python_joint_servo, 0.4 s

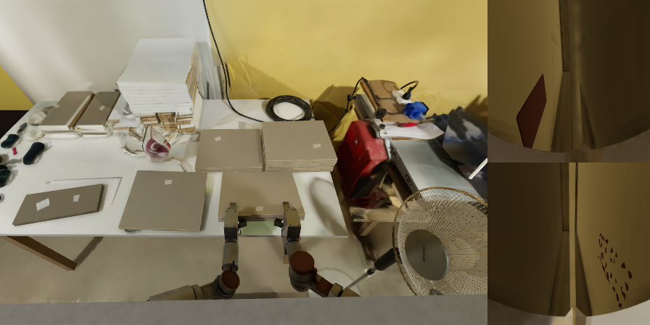R joints 111 -86 -145 -65 -61 47 5, 518 -163 86, 96 -1 -29, 29 0 96, 38. L joints -90 -106 149 -44 98 60 -28, 519 50 86, 96 -1 -29, -29 0 -96, 38. Torso joints 359. Base. Head 0 50. Camera 58 3 925, 65 0 -76, -2 -100 -1
right.servo_j([1.935, -1.501, -2.539, -1.139, -1.061, 0.813, 0.081])
right.gripper.move(0.038)
left.servo_j([-1.570, -1.850, 2.593, -0.766, 1.714, 1.040, -0.485])
left.gripper.move(0.038)
torso.move(0.359)
base.move(0.000, 0.000, 0.000)
head.move(0.000, 0.872)

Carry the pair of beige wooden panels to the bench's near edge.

right.servo_j([1.923, -1.531, -2.546, -1.053, -1.196, 0.809, 0.203])
right.gripper.move(0.000)
left.servo_j([-1.594, -1.869, 2.611, -0.640, 1.780, 1.087, -0.614])
left.gripper.move(0.000)
head.move(0.000, 0.870)
